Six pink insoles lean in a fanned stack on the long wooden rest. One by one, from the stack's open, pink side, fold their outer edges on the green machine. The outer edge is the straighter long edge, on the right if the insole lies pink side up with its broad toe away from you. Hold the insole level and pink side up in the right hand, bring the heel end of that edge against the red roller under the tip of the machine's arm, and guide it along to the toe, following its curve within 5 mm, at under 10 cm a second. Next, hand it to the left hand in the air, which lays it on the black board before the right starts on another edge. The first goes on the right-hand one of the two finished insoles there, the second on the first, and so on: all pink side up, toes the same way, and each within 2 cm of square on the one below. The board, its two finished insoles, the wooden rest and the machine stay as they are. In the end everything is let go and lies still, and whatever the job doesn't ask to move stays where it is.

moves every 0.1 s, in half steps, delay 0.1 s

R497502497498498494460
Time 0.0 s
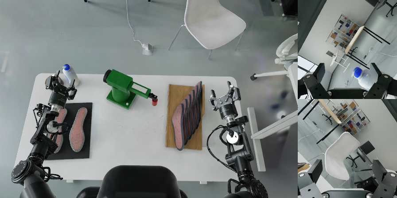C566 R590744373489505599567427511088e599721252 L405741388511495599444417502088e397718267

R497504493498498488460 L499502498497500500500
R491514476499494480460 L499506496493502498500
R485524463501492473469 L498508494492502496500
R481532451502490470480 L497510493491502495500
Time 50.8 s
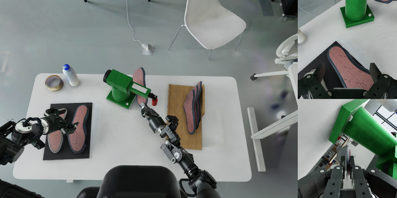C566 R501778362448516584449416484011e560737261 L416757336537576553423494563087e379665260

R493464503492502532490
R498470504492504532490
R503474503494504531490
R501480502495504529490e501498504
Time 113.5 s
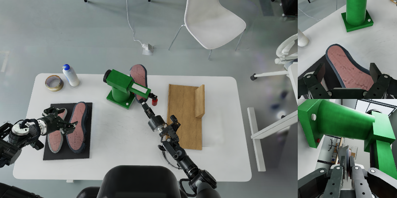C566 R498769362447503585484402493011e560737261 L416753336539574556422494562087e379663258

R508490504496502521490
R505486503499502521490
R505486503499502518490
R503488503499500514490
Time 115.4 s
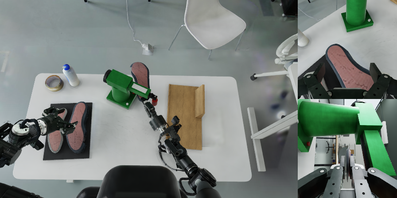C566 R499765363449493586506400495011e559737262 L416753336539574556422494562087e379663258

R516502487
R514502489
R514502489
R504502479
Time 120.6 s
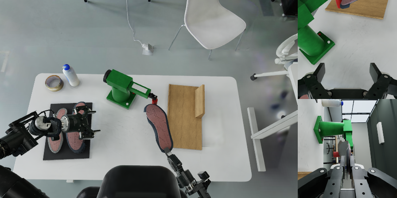C566 R527758298448492585510401496011e591724205 L449752329563570532469485594087e387663271

R516498497 L553496486504524499500e514510520
R505498491500498497490 L550496485504524499500e515510521
R495498481499494496490e495490481 L559500478504530499500
R495498484499496496490e491494479 L547498482504524499500
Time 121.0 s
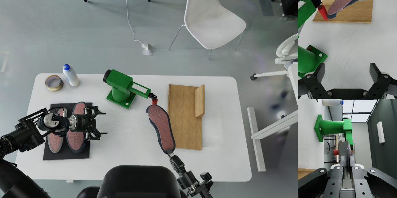C566 R529758296447492584509400496011e591723203 L460751326569569522487482597087e390664276

R489498496497492493490 L547498482506524498500
R477494503496484488490 L558496476507532499500
R485492504498488491490 L545496482504524499500
R484492505500484490490 L543494480506524498500
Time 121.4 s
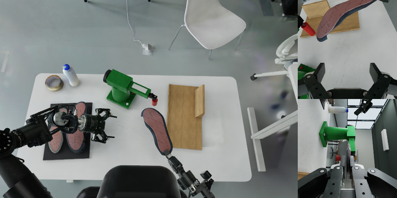C566 R526757295441498581503400500011e592721203 L470750322572568511505478597087e395665281

R475496507497478487490e516498520 L555494473507532497500
R473492504503470482490e522498531 L569492465507538497500
R475494497508468481490 L568492463509538498500e551492531
R481500492511468481490 L564494464509536498500e554490528
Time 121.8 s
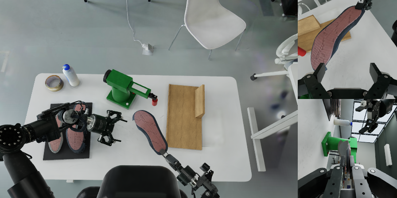C566 R522757295428505569493400500011e596720207 L481749316575566498526473593087e401666286

R486500489511472486490 L555498469510532500500
R491502489508480488490 L541500475507524499500
R492502491507484489490 L535500480504518499500
R492502491505484491490 L529504485504516499500
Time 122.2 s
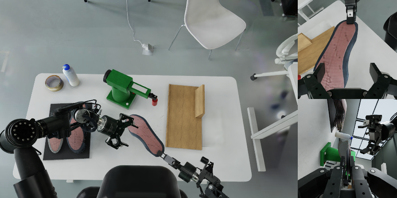C566 R519757294418508556484402491011e601719214 L490749311574566488543467584087e409665290

R494500492505486493490 L526504487504514499500e536494512
R496500495503488495490 L521504488502510499500e534490511
R496500495502492496490 L517504492503510500500
R497500497502494496490 L513502494503506500500
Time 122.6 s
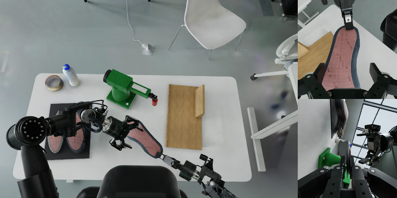C566 R518757293413511549481403487011e603718217 L495749308573566483550465579087e415664292

R496502495502494496490 L512504496500506500500
R496500498502492496490 L513506494500506500500
R496500498502492496490 L513508494502506499500e528496506
R499502498502494496490 L511506494e527490504
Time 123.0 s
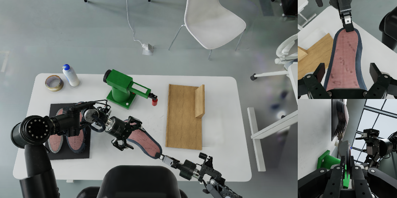C566 R518756293411512545479403485011e604718219 L497750307572566480553465577087e418665293

L504504499
hold
hold
hold
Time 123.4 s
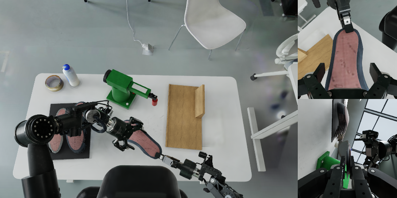C566 R518756293411513543478404484011e604717220 L498751307572566480554464576087e421664294

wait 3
L507506497
L515510496501502502500
L519516495
L522518495
L519518492
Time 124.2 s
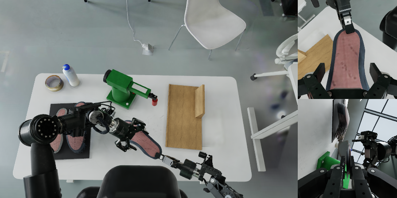C566 R518757292411514543478404484011e604718220 L501753307572567480555464575087e423665294

L518516493e524500504
L510508497501500502465e521496501
L504504499501500502465
L502500499502500499476
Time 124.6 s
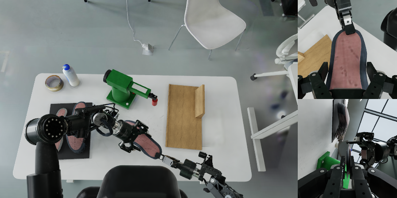C566 R518757292411514543478404484011e604718220 L503756306571567480555464575077e427666295

L500500497500500500485
R500498500498500501516 L500500497500500500485
R500498500498500501516 L500500497500500500485
R503498500500500500513 L491500505497494500490
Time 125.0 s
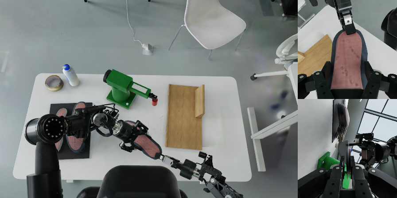C566 R518757292411514543478404484017e604717220 L503756306571567480555464575069e426665295

R504498499 L480500514497488500490e492492496
R509498498 L463500525494478502490e479486494
R512498498 L457496532491470502490
R517500502499504498500e501496489 L450494540490464503490
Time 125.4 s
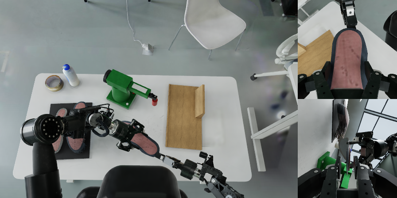C566 R519756292411513543478404484025e605717220 L499756309573567486546467582069e424664294

R519500505e501494489 L447492540490462503490
R519500505 L449490539490462503490
R522500508499502498500 L450490540490460503490
R527502511499504496500 L451492537491460505490
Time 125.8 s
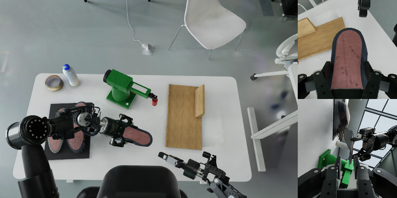C566 R522756293412514544477404485025e605715219 L489754316573568500523475594068e416661291

R527502511 L449494536491462505490
R530502515497504497500 L449496536490462503490
R532500518 L448498537490460503490
R534500519499504496500 L447502533493460503490
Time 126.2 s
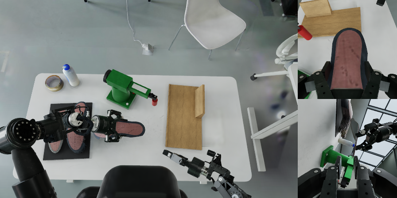C566 R528756296413516546475404486025e607713219 L479754323569571515496483598068e410658288

R535500521499506496500 L445502531494462502490
R538500521499506496500 L443506528493462501490
R539500520498504494500 L439510529493460501490
R538498518498504494500 L438514525491460502490
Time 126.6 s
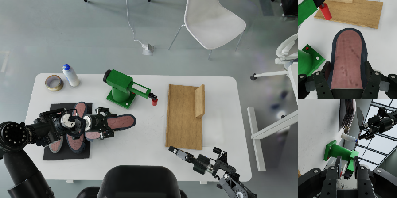C566 R535755300415519549472405488025e609710220 L468755329562573530469488594068e404657285

R539498520499506496500e502494496 L436516523493460501490e464510480
R538498518497506497500e499498493 L438516522494460499490e462514479
R538498518497506497500 L435516519493460498490
R538498518498506494540 L435516519493460501490
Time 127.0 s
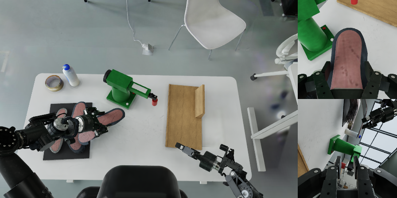C566 R542754303417522552469406489025e610708220 L456758334551574543443492582068e398659281

R539498517498506494540 L433516518493460501490
R538496515496506495540 L433516516494460499490
R538496515496504495531 L432514514494460499490
R537496517498504494520 L432514511494460499490
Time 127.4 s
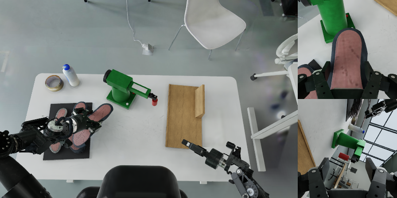C566 R549753307420525555465407492073e611706220 L443760338538576552422496563068e394660278

R535494518499504496509e500498497 L430512513494460499490
R533494515499504496500e499502496 L432512511494462499490
R528496513497506497500 L438510512494462499490e482512487
R516500507 L461506509496476501490e487510490
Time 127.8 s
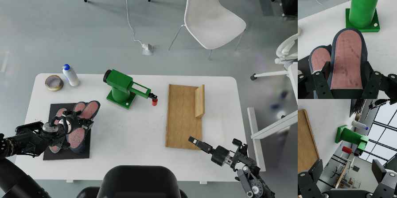C566 R556752310422528556462408494086e612704220 L429763341523578558408498538068e391661276

R514500504 L465508505497480500490
R514498504500502497500 L462508507497476500490
R513496507 L461508509497476500490
R508500504e495510497 L479504506497486500490
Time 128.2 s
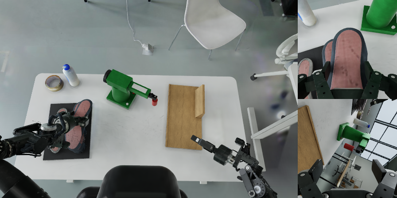C566 R558751311424529557461408495086e612703221 L423764342514580559403499524068e390663275

R508500504e495512497 L483508504497488500490
R507500505 L483508504497486500490
R507500502499502498500 L483510504498486501490
R505498503 L487508503500490500490
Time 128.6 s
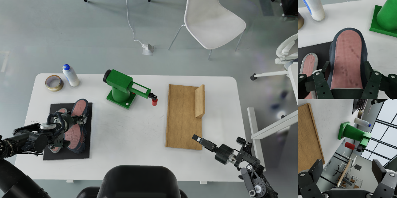C566 R560751311424530558460408495086e612704220 L418766343507581558401500512068e390664276

R504498502 L488506502500492500490
R505498503 L491508502497490500490
R507500502499502498500 L493512503497490500490
R504500502 L497512503498494501490e494518499
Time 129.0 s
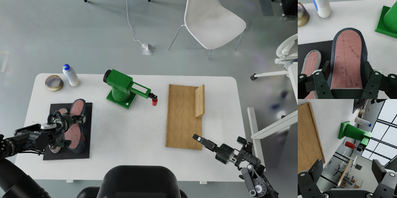C566 R561751312425531558460409496086e612704220 L416767343503582558400501505068e390665276

L497506500e492514496
L497504497
hold
hold
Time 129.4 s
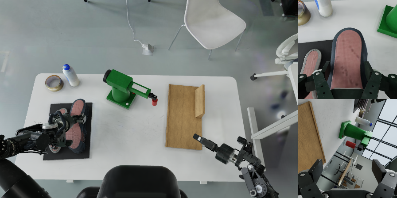C566 R561751312425531558459409496086e612704220 L416768344502582557400500503068e389667276

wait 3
L500504500
L500510500498500504490
L501514502
L503518500498500504490
L500518500
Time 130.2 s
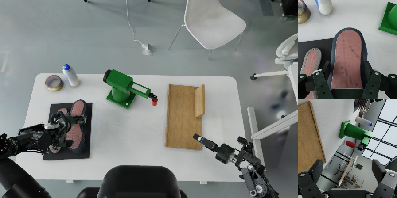C566 R561751312425531559459409496086e612704220 L416770343500582557400498503068e390668278

L501516502e496520501
L501510502500500500520e492518496
L499506498499498498520
L497502500500498500516
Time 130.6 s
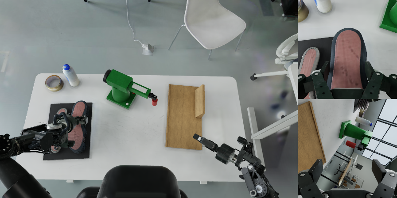C566 R561751312425531559459409496086e612704220 L416773343500583556400497503078e390671278

hold
L498488501
L500478500
L498458501
